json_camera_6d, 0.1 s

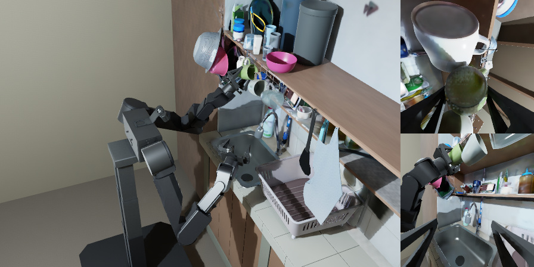R 179 50 1803, 40 -76 52, 91 24 -34, 99. L 216 -290 1856, 69 -70 -18, -65 -50 -57, 69. Base. Camera 1518, 0 -83 -56
{"right": {"position": [0.179, 0.050, 1.803], "rotation": [-0.137, -0.605, -0.784, 0.907, 0.241, -0.344], "gripper": 0.099}, "left": {"position": [0.216, -0.290, 1.856], "rotation": [-0.303, -0.516, 0.801, -0.652, -0.501, -0.569], "gripper": 0.069}, "base": [0.000, 0.000, 0.000]}

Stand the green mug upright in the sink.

{"right": {"position": [0.179, 0.050, 1.803], "rotation": [-0.136, -0.605, -0.784, 0.907, 0.242, -0.344], "gripper": 0.099}, "left": {"position": [0.216, -0.290, 1.858], "rotation": [-0.311, -0.516, 0.798, -0.644, -0.503, -0.576], "gripper": 0.055}, "base": [0.000, 0.000, 0.000]}
